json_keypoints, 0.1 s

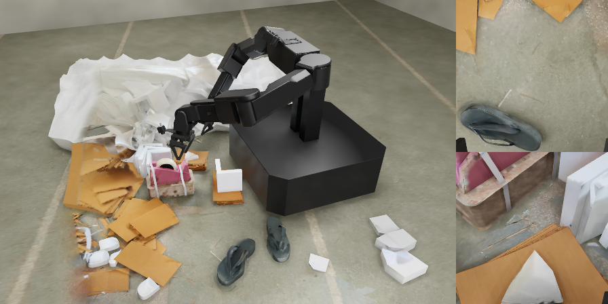R 359 -303 182, 70 50 -51, 57 -82 -2, 83. L 538 154 374, 16 15 -98, -54 -82 -21, 75. Camera 810 1493 1309, -27 -78 -56, -94 33 0
{"right": {"points": [275.1, -363.7, 243.3, 329.1, -261.2, 183.1, 388.2, -345.7, 180.6]}, "left": {"points": [518.9, 136.8, 491.2, 512.2, 115.9, 364.1, 563.4, 193.1, 384.0]}}

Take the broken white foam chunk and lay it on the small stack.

{"done": true}
